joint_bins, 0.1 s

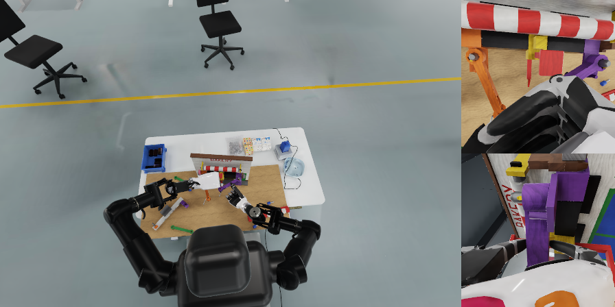R joints 39 -26 19 104 67 -23 31, 427 -33 217, 85 45 27, 27 7 -96, 24, tips -25 121 188, -26 167 195, -32 130 140, -50 131 137, -69 135 136. L joints -87 36 17 -90 121 24 -9, 403 41 272, 27 -24 -93, -6 -97 23, 22, tips 25 125 189, 26 169 194, 33 132 138, 50 134 137, 68 137 134. Camera 8 -25 1314, 49 -1 -87, -2 -100 0

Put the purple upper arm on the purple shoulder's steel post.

131 124 126 127 127 127 119 0 128 128 128 128 128 128 128 128 128 128 128 128 128 128 128 128 128 128 128 128 128 128 70 128 128 128 128 128 128 128 128 128 128 128 128 128 128 128
